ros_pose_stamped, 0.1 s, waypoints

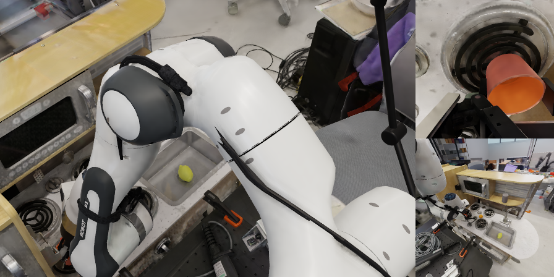R 550 183 49, 27 27 -92, -44 89 14, 58. Camera -49 306 1073, 46 -46 -76, -71 -71 0
pose: {position: {x: 0.5496, y: 0.1832, z: 0.0490}, orientation: {x: -0.209, y: 0.958, z: 0.108, w: 0.165}}
gripper: {position: 0.0576}

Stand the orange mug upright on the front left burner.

pose: {position: {x: 0.5479, y: 0.1810, z: 0.0507}, orientation: {x: -0.206, y: 0.959, z: 0.110, w: 0.163}}
gripper: {position: 0.0874}
